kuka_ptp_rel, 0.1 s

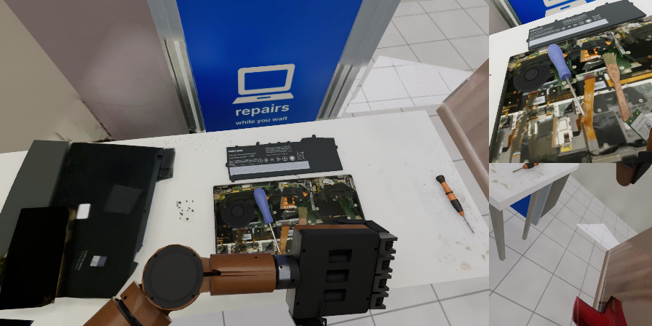R joints 85 -97 56 71 -104 -125 -45, 342 -554 165, 77 0 -63, 0 100 0, 150, tips -94 -46 167, -184 -207 115, -161 -231 111, -38 -91 42, -19 -109 35. L joints -98 -86 -71 83 -91 -45 -56, 342 26 38, 38 8 -92, 52 -84 15, 21, tips -94 81 141, -84 98 142, -61 115 140, -37 91 42, -18 109 35. Camera 271 188 587, 47 0 -89, -1 -100 0

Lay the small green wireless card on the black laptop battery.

L: PTP_REL {A1 -0.62, A2 0.71, A3 0.10, A4 0.10, A5 0.03, A6 -1.06, A7 -3.16}
L: GRIP(20.1)
